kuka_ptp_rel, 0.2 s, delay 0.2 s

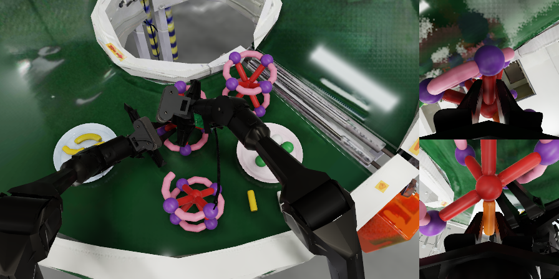R joints 28 128 -106 40 36 -75, 488 61 112, 41 62 -67, -91 29 -29, 17. L joints -12 125 -67 64 -45 -9, 487 62 50, 58 -74 -34, 79 43 44, 17. Camera 52 -24 838, 44 -2 -90, -6 -100 -1

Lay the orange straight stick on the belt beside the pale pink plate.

R: PTP_REL {A1 -0.08, A2 0.34, A3 -0.03, A4 -0.19, A5 0.18, A6 0.00}
R: GRIP(0.0)
L: PTP_REL {A1 -0.01, A2 -0.03, A3 -0.04, A4 0.09, A5 0.10, A6 -0.13}
L: GRIP(0.0)
